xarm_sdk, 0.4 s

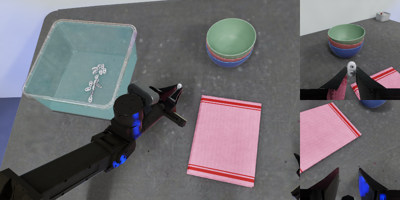R 231 -240 149, 70 31 -65, 59 -76 26, 25. L 390 51 172, 75 -60 -26, -61 -79 4, 11. Camera 2 -7 844, 47 17 -87, 7 -99 -15
right.set_servo_cartesian([231.1, -239.6, 149.4, 157.8, -45.8, 54.0])
right.set_gripper_position(242)
left.set_servo_cartesian([389.7, 50.9, 172.2, 170.2, -74.7, -28.5])
left.set_gripper_position(106)

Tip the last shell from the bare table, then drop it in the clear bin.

right.set_gripper_position(248)
left.set_servo_cartesian([449.5, 158.8, 190.7, 171.8, -58.5, -21.9])
left.set_gripper_position(0)
